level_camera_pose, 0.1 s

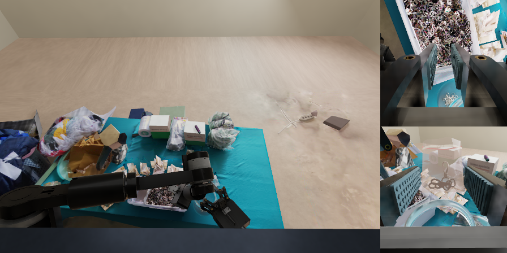R 65 735 310, -53 21 82, 84 -1 55, 52. L -55 759 290, -26 91 32, 43 -19 88, 17. Base. Camera 908, 0 75 66, 100 -1 0
R516684328447521582584499555052 L486690323474591532543481588017 B500500500

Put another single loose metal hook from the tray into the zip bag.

R517684328447521582584499555048 L486695322473591532564492576020
